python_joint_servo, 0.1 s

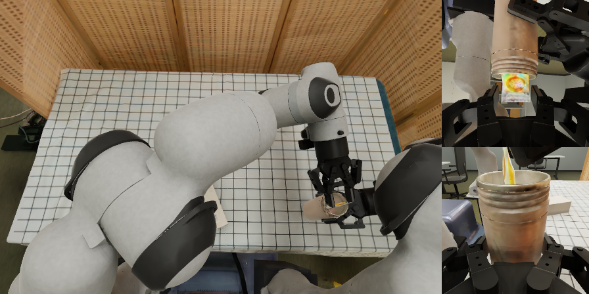R joints 6 22 -52 -141 41 78 138, 251 -316 148, -14 94 -30, 99 15 0, 63. L joints -37 36 -11 -86 -49 85 -98, 262 -316 255, -86 -26 -43, 30 -95 -3, 43. Camera 149 -17 863, 36 1 -93, 5 -100 1
right.servo_j([0.103, 0.391, -0.905, -2.452, 0.720, 1.353, 2.400])
right.gripper.move(0.063)
left.servo_j([-0.648, 0.621, -0.187, -1.508, -0.856, 1.488, -1.718])
left.gripper.move(0.043)

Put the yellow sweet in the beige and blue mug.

right.gripper.move(0.023)
left.servo_j([-0.651, 0.612, -0.186, -1.513, -0.846, 1.492, -1.693])
left.gripper.move(0.068)
